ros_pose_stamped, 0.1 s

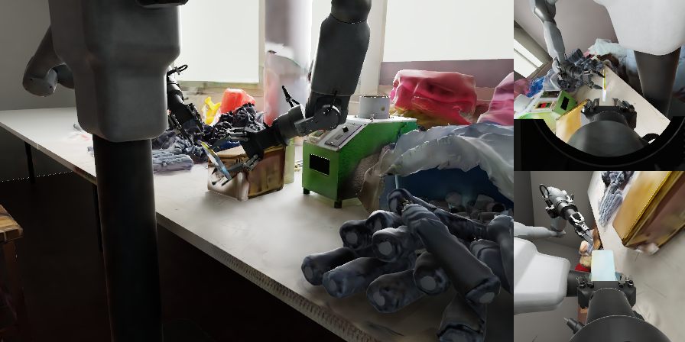R 212 -65 147, -55 72 -42, 49 -13 -86, 75. L 230 69 187, -2 -83 -56, -84 31 -44, 40. Camera -348 -911 361, 61 75 -24, 78 -63 0
right_pose: {position: {x: 0.2116, y: -0.0651, z: 0.1467}, orientation: {x: -0.747, y: -0.392, z: 0.092, w: 0.529}}
right_gripper: {position: 0.0748}
left_pose: {position: {x: 0.2298, y: 0.0693, z: 0.1872}, orientation: {x: 0.421, y: -0.776, z: 0.407, w: 0.234}}
left_gripper: {position: 0.0404}

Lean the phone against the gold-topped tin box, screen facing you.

right_pose: {position: {x: 0.2087, y: -0.0371, z: 0.1618}, orientation: {x: -0.731, y: -0.378, z: 0.117, w: 0.556}}
right_gripper: {position: 0.0345}
left_pose: {position: {x: 0.2296, y: 0.0693, z: 0.1871}, orientation: {x: 0.420, y: -0.776, z: 0.407, w: 0.234}}
left_gripper: {position: 0.0400}
